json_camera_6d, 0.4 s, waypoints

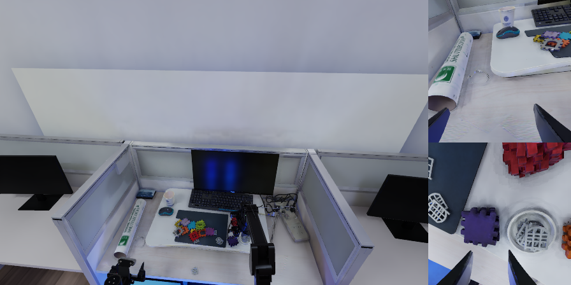R 136 515 1106, -21 77 60, 94 -1 34, 38. L -391 590 981, 7 -25 97, 99 11 -4, 87. Camera 1121, 0 -86 -50
{"right": {"position": [0.136, 0.515, 1.106], "rotation": [-0.272, -0.633, 0.725, 0.939, -0.009, 0.345], "gripper": 0.038}, "left": {"position": [-0.391, 0.590, 0.981], "rotation": [0.093, -0.962, -0.256, 0.993, 0.107, -0.044], "gripper": 0.087}}

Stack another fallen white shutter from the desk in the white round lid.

{"right": {"position": [0.006, 0.563, 1.064], "rotation": [-0.270, -0.645, 0.715, 0.938, -0.007, 0.348], "gripper": 0.037}, "left": {"position": [-0.391, 0.590, 0.981], "rotation": [0.092, -0.962, -0.256, 0.993, 0.107, -0.044], "gripper": 0.087}}
